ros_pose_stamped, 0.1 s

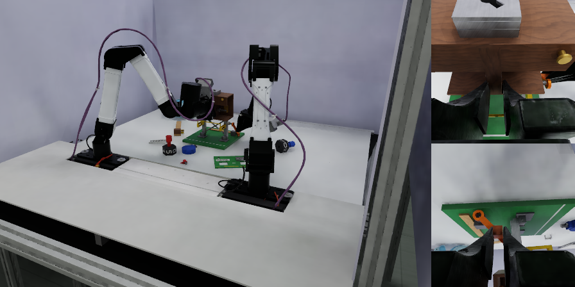R 391 -85 55, -1 27 -96, -100 4 2, 12. L 342 21 128, 100 -2 -8, -2 -100 0, 16. Camera -878 -591 513, 84 41 -36, 44 -90 0
right_pose: {position: {x: 0.3913, y: -0.0853, z: 0.0548}, orientation: {x: -0.686, y: 0.715, z: 0.102, w: 0.089}}
right_gripper: {position: 0.0116}
left_pose: {position: {x: 0.3421, y: 0.0211, z: 0.1282}, orientation: {x: 0.735, y: -0.009, z: 0.678, w: 0.007}}
left_gripper: {position: 0.0160}

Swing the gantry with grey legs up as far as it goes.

right_pose: {position: {x: 0.3923, y: -0.0865, z: 0.0568}, orientation: {x: -0.683, y: 0.717, z: 0.100, w: 0.094}}
right_gripper: {position: 0.0000}
left_pose: {position: {x: 0.3422, y: 0.0211, z: 0.1282}, orientation: {x: 0.736, y: -0.009, z: 0.677, w: 0.007}}
left_gripper: {position: 0.0111}
